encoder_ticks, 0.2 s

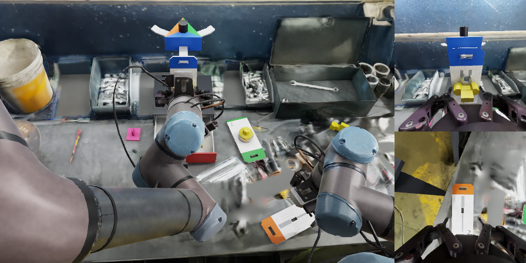R joints 66 -98 144 -136 -89 42, 339 -313 42, 0 1 -100, 91 42 0, 74. L joints 38 -65 117 -188 -47 147, 633 1 178, 86 1 -52, 1 -100 0, 70. Camera 5 3 847, 59 -4 -81, -3 -100 3
2799,929,3688,506,1032,2522,74,2476,1311,3379,-90,1516,3718,70

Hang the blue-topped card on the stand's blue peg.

2799,929,3688,506,1032,2522,75,2481,1336,3368,-132,1528,3737,60
